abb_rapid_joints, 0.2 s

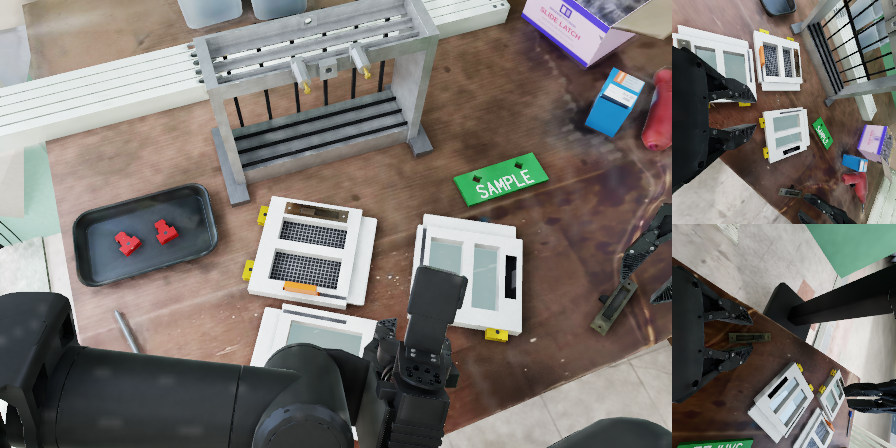R joints -52 -77 88 -54 -33 -64 83, 262 -449 59, -29 55 -78, 89 46 0, 43. L joints -82 21 -110 -132 120 4 77, 293 -101 114, 47 -33 -82, -58 -82 0, 43. Camera 155 50 783, 42 -15 -89, -34 -94 0
T_ROB_R: MoveAbsJ [-51.8,-77.2,87.8,-54.3,-32.9,-63.5,83.2], vmax, fine, tool0;
T_ROB_R: g_MoveTo 43.4;
T_ROB_L: MoveAbsJ [-82.2,21.0,-109.6,-132.0,119.5,3.8,76.6], vmax, fine, tool0;
T_ROB_L: g_MoveTo 43.4;

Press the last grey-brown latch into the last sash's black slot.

T_ROB_R: MoveAbsJ [-51.0,-77.0,87.8,-55.3,-29.5,-63.0,79.8], vmax, fine, tool0;
T_ROB_R: g_MoveTo 43.9;
T_ROB_L: g_MoveTo 44.3;
